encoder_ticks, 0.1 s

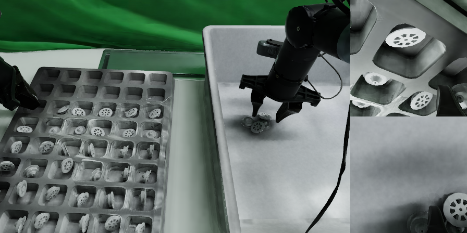R joints 18 129 -108 3 65 30, 464 -151 36, 10 7 -99, -23 -97 -9, 41. L joints 14 125 -98 -27 59 -95, 475 335 48, 23 -34 -91, 85 53 2, 23. Camera 29 33 509, 66 1 -75, 2 -100 1
2248,3516,819,2077,2789,2393,41,2202,3469,938,1746,2721,972,23

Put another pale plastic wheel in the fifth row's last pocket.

2250,3529,815,2061,2779,2398,40,2202,3468,955,1731,2697,987,4
